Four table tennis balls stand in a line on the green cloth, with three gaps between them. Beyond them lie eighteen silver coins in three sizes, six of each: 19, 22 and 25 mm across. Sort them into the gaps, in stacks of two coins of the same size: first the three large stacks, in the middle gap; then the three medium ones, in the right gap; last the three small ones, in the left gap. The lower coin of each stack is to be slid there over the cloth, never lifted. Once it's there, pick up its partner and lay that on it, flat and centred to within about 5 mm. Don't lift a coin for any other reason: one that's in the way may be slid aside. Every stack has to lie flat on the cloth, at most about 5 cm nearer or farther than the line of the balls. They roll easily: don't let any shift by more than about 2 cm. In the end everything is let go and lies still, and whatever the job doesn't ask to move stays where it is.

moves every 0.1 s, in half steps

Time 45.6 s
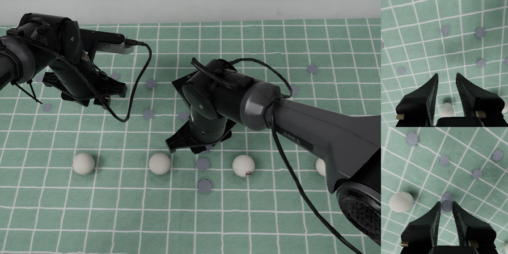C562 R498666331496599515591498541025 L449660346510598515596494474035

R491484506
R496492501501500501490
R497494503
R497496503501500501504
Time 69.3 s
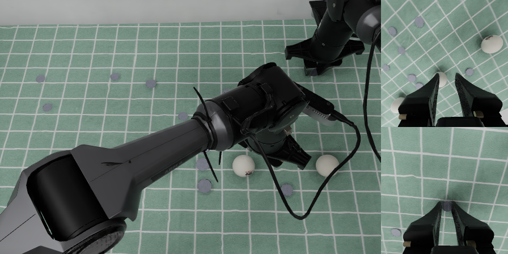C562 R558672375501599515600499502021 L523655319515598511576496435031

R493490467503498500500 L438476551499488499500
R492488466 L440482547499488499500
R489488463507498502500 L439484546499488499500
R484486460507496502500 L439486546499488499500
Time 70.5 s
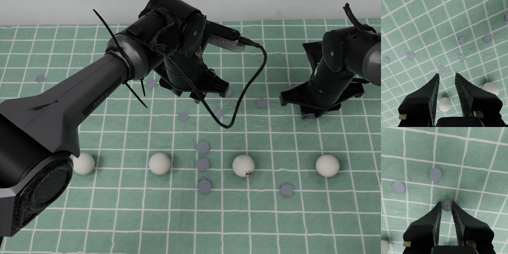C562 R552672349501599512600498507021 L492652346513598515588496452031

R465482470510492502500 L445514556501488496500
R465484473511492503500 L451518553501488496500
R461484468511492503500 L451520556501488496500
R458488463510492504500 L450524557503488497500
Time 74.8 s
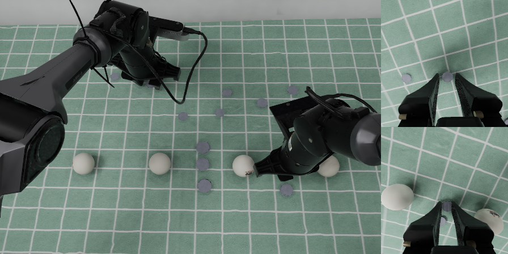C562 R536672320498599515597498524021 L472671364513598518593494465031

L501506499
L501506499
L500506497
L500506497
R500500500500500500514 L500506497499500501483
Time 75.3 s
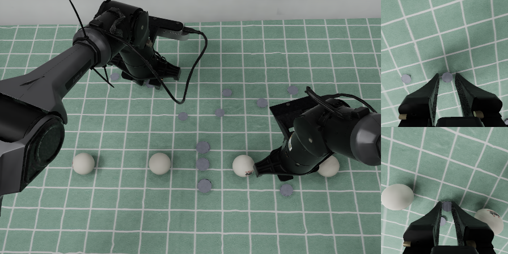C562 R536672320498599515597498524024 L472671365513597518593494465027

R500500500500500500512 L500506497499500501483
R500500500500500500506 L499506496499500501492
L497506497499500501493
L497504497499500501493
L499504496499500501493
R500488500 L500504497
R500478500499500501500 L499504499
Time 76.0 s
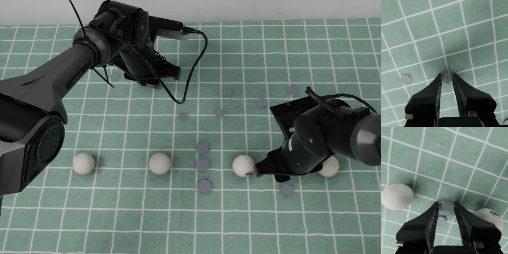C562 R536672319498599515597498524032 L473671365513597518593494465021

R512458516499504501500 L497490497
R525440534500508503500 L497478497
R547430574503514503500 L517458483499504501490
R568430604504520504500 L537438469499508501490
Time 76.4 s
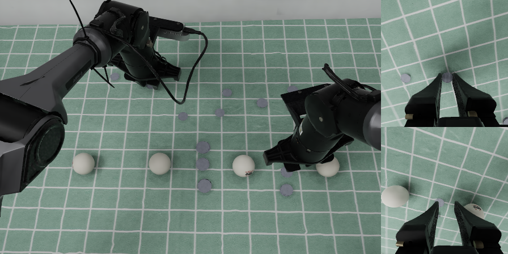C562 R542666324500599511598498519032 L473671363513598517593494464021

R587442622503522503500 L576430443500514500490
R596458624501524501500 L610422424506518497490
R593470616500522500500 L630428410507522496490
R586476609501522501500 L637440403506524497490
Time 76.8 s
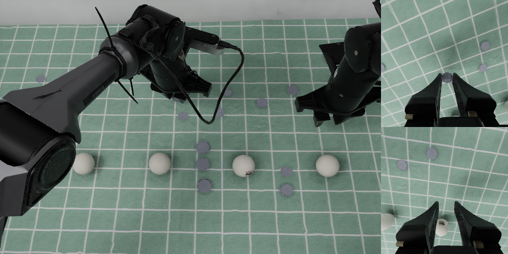C562 R556662340501600509600498507032 L487664352514598514589494456021

R572480592501518501500 L637452400506522497490
R561484577501516501500 L633458399504522499490
R543486556503510503500 L633462399506522497490
R529488541504506501500 L633462402504522496490
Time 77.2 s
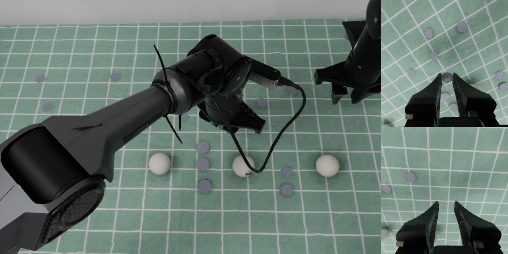C562 R567663352502600506600498497032 L512661332515598512581494441021

R517486529507502502500 L630472407504520496490
R510484521507502502500 L623482411504518496490
R507480518507502502500 L602490427506516497490
R505480520507502502500 L584492440504512496490
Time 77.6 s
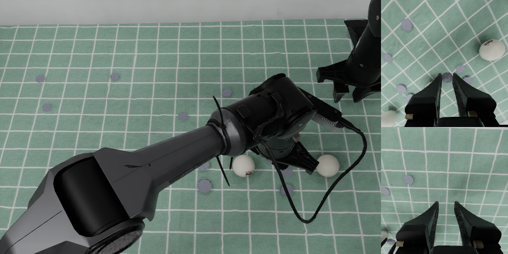C562 R568663353502600505600498497032 L529663318517598510574494433021

R507480518507502502500 L556492465503508497490
R507480518507500502500 L534492484
R505484514506500500500 L520486497
R503490509 L511478503504498496490
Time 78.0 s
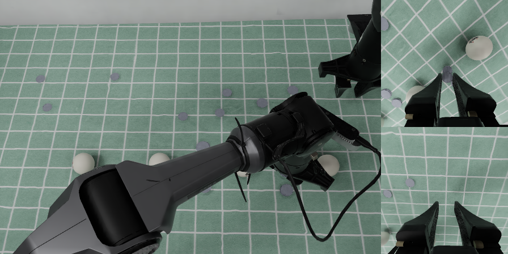C562 R569662355501600507600499497032 L535666313516598509571495430021

R501494504 L510472504504498496490
R501496501 L510470504504500496490
R500496500 L510470504504500496490
L508472503504500496490
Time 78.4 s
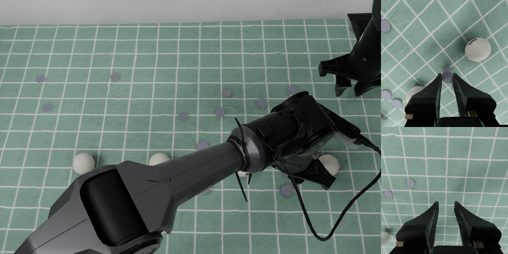C562 R569661355501600508600499497032 L536666313517598510571495430021

L507476502
L504482501
L503484503
L501488501
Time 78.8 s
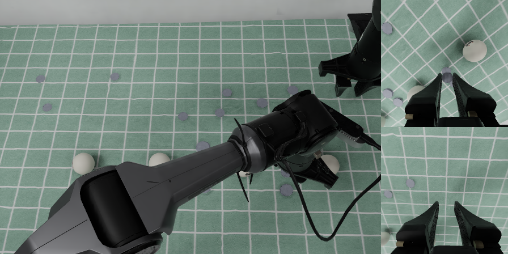C562 R569661355501600508600499497032 L536664313517598511571495430021

L501492501
L501496501
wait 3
L503510503
L503522506
L503532506
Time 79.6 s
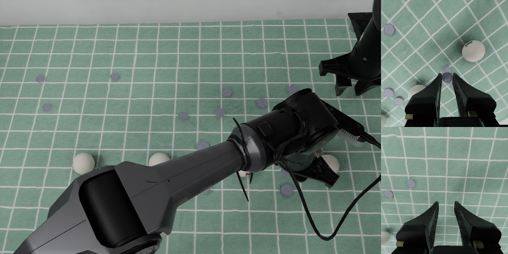C562 R569661355501600508600499497032 L537663313518598511571495430021

L503540506
L501544504
L497544503
L496536501
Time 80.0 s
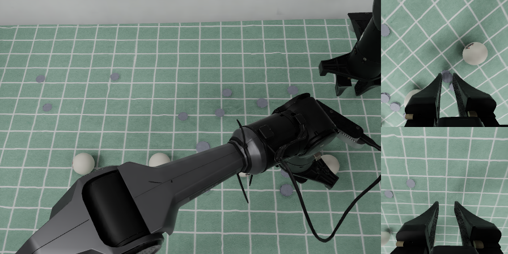C562 R569661355501600508600499497032 L537666314519597512571494430021

L496530501
L496524501
L496524501
L496524501
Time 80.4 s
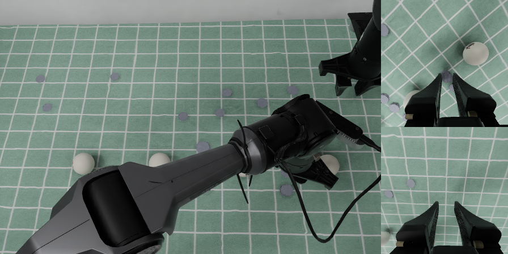C562 R569661355501600508600499497032 L538667314519597512571494430021

L496524501
L496520501
L496514501
L499504501
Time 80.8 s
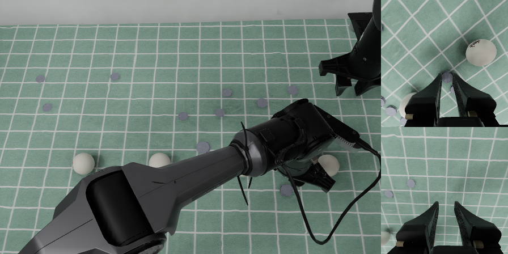C562 R569661355501600508600499497032 L537670314518598511571495430021

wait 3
L500498503
L499498504
L499498504500500500514
L499498504500500500510
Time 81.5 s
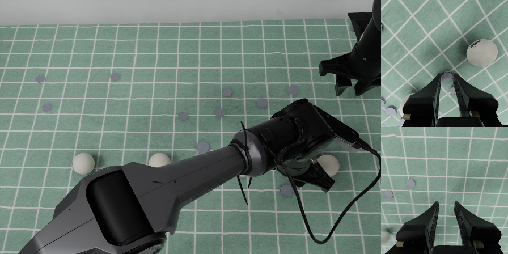C562 R569661355501600508600499497032 L537670314518598511571495430028

L500498503500500500505
hold
hold
L501496501
L497484503
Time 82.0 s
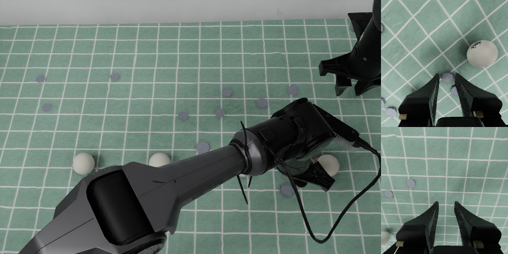C562 R569661355501600508600499497032 L537670314518598511571495430031

L493474504
L463462522500494500500
L436450540500490500500
L399450565499482501500
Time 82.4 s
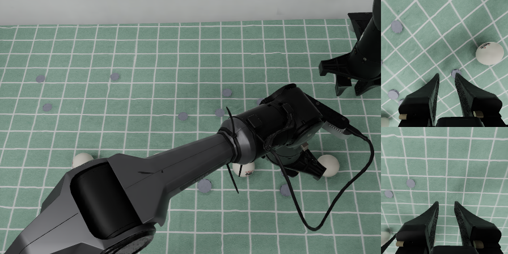C562 R569661355501600508600499497032 L531665319517598512574495433031

L376458582497478500500
L364470587497476500500
L363478589497476500500
R489500503500500500507 L364484587497478497500
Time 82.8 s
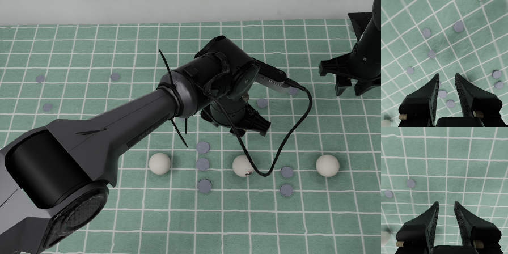C562 R569661355501600508600499497032 L510660332513598513582496444031

R477498502500500500507 L364486584497478497500
R449498505501496501500 L363492586497478497500
R422496506501492501500 L364494587497476497500
R388498508503486500500 L366498586497476497500
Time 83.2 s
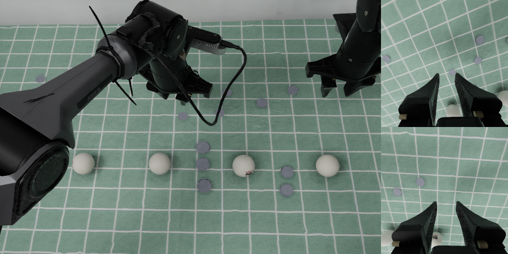C562 R560661355501600508600499500039 L484659350511598513591495458031

R367500512503480500500 L364502584497478497500
R364512512500478500500 L373510579496480499500
R374522511499478499500 L379518573494480500500
R399532508499482499500 L402526557493484498500
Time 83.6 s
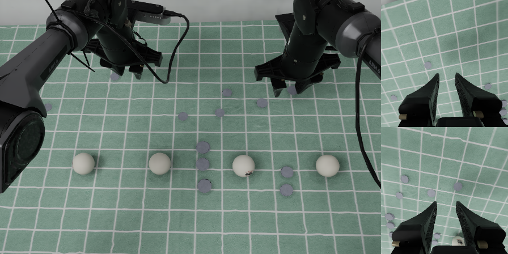C562 R537661356499600509599500514039 L462661365510598515595495470031

R422538509499486499500 L422528546494486497500
R453538506499492499500 L454528528496492499500
R477534508 L479526512
R491526508 L499516501
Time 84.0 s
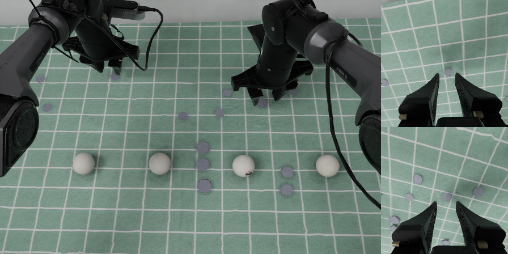C562 R529666355499600507598499519039 L452665370508599513597495476031

R496522510 L504508499
R497522511 L507502499
R498526510 L508500500
R498530507 L508500500
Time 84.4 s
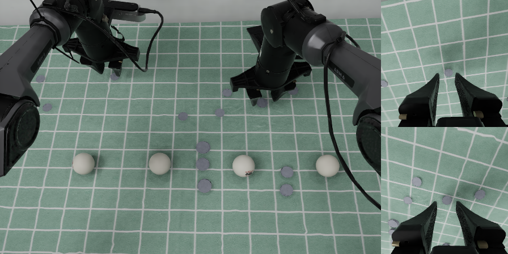C562 R529668356499600508598500519039 L452666370508599513597495476031

R500532506 L507500499
R500530503 L507500499
R500526503 L506500497
R500520503
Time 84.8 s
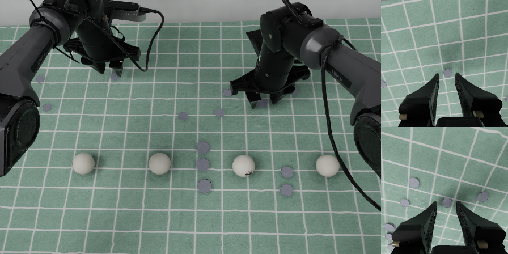C562 R529671356499600508598500519039 L453666370509599512597494476031

R501516504
R501514504
R501514504
R500512503
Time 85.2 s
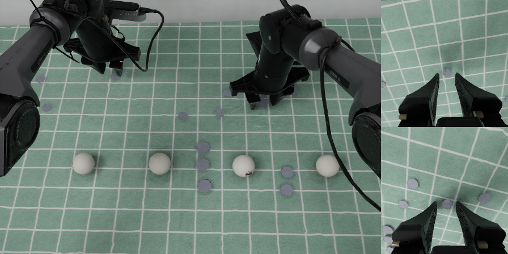C562 R529672356499600507598500519039 L453666370509599512597494476031

R501506501
R501502501
R503502503
hold
hold
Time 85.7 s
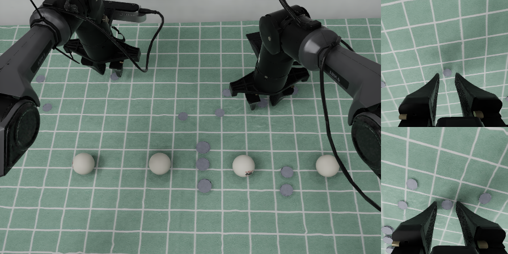C562 R529672356499600507598500518039 L453666369509599512597494476031

R500502503501498499477
R500502503501498499477
R501502501499498499489
R501502499499500499495
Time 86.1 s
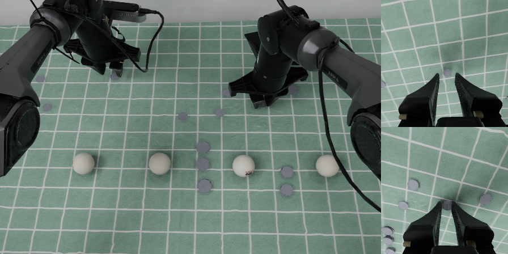C562 R528672357499600508598499519021 L453666369509599512597494476031

R501502499499500499495
R501502499500500500495
R501502499500500500505
R501500499
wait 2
R503498492
R505496482
R511496459
R515496438497498500500
R517498422
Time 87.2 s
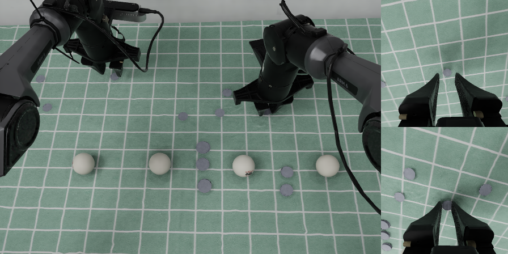C562 R531672351500600509598499519021 L453666369509599512597494476031

R517502417
R515504418
R511502425500498500500
R509504438
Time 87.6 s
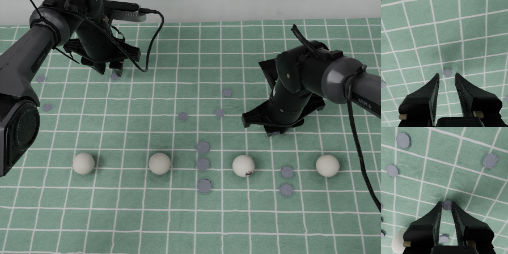C562 R534672340499599510598499520021 L453666369509599512597494476031

R509508444
R508504451496498499500
R508502453494498500500
R506502458493498498500
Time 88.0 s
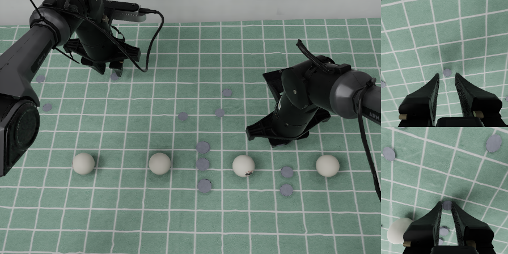C562 R535672335499599511598499521021 L453666369509599512597494476031

R505506462
R503506466
R503504466
R503504463
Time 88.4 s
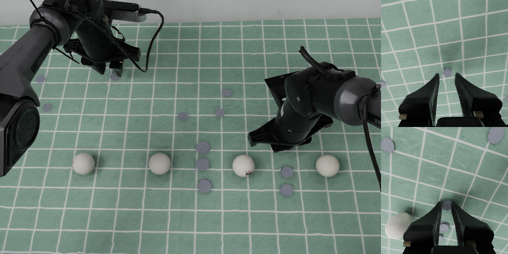C562 R535672332499599511598499521021 L453666369509599512597494476031

R505504465
R505504470
R502504476
R502502479
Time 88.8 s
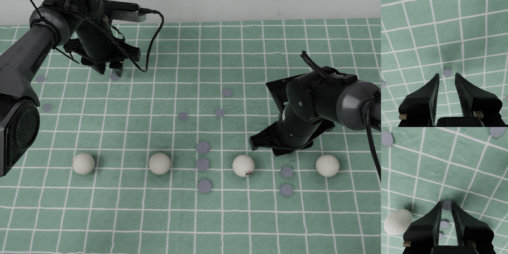C562 R536672330499599511598499521021 L453666369509599512597494476031

R502502479
R500500500500500500500
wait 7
R500500500500500500514
R500500500500500500512
R500500500500500500506
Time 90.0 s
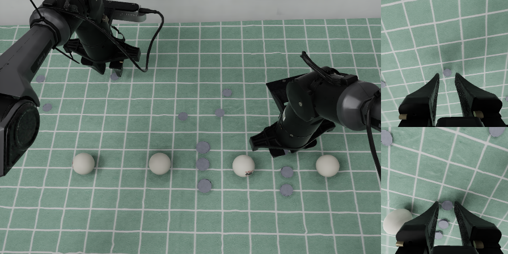C562 R536672330499599511598499521033 L453666369509599512597494476031

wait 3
R499488499
R499478499
R505458520500502500500
R509440544501504501500
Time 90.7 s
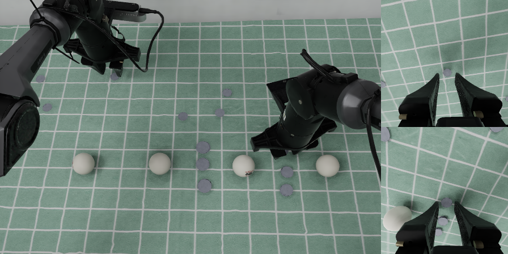C562 R536671330500600509598498521033 L453666369509599512597494476031

R517434592503508503500
R529444628503514503500
R538468636501514501507
R538484631501514501507
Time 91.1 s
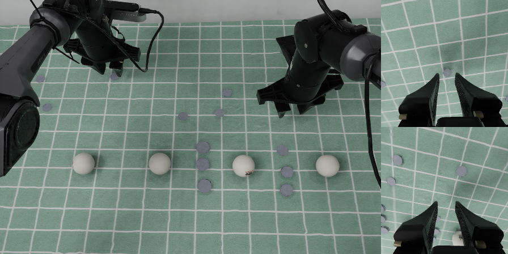C562 R541664350501600509599498514037 L453666369509599512597494476031

R531500607500510503500
R526508587500508503500
R515510555
R508510534
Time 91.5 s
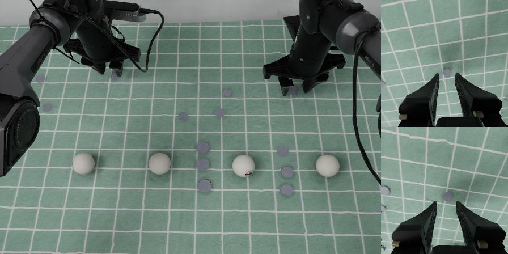C562 R545669362502600507600497509039 L453666369509599512597494476031

R503504520
R500500517506500503500
R500498517506500503500
R501500516506500503500
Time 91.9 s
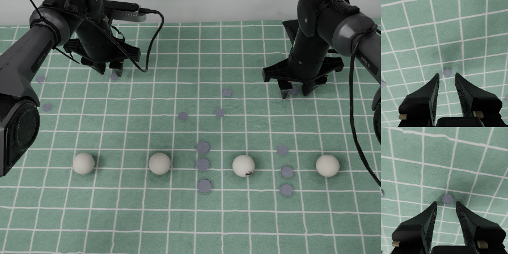C562 R546672361502600505600497510039 L453666369509599512597494476031

R500504517508500503500
R500504517508500503500
R501504516507500504500
R501504513506502503500
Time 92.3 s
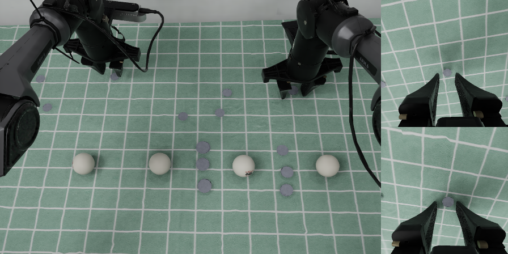C562 R545672362502600506600498510039 L453666369509599512597494476031

R500504511506502503500
R501504510
R501504510
R501504510
R500504511
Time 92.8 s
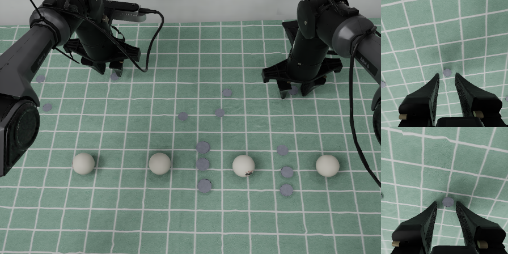C562 R545672362501600506600498510039 L453666369509599512597494476031

R501504510
R501502510
R500504511
R501490510
R501478510
R501468510
R501460510
R500462511
R500464514506500503500
R498466516508500503500
